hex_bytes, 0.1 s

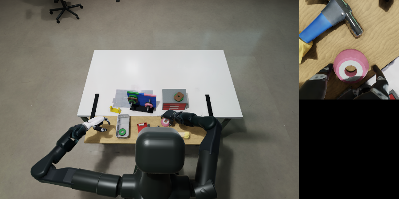R 109 1245 577, -4 100 -9, -69 4 72, 79, tips 8 76 177, 7 170 187, -5 90 119, -23 94 124, -42 95 121. L -294 1084 470, 47 87 -17, 29 4 96, 37, tips -14 107 165, -14 168 173, 1 110 113, 22 112 112, 38 116 113. Camera 1257, -1 85 53, 100 1 0

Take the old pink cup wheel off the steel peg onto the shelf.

7FD7FE7C98008008001278008008008008008008008008008008008008008008008008008008008008008CB800800800800800800800800800800800800800800800
